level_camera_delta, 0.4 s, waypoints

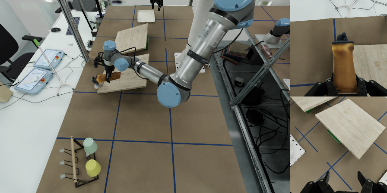R 98 707 1542, -5 98 -17, -67 9 74, 83. L -285 848 762, -22 98 2, 9 -1 100, 55. Camera 1000, -1 82 57, 100 1 0

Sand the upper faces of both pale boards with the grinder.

L515473498501500515460
